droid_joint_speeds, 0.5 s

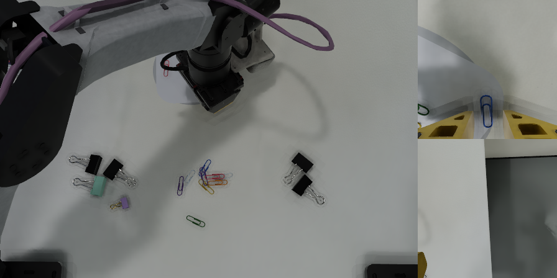R joints -13 77 97 -83 -6 -12, 277 -359 314, 46 -1 -89, 1 -100 1, 94. L joints -46 129 96 -57 0 10, 294 6 15, 0 0 -100, -83 -56 0, 20. Camera -3 -3 695, 31 2 -95, 1 -100 -1

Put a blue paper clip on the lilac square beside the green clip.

[0.00, 0.00, 0.00, 0.00, 0.00, 0.00, 0.00, 0.00, -0.02, -0.01, 0.01, 0.00, 0.02, 0.81]
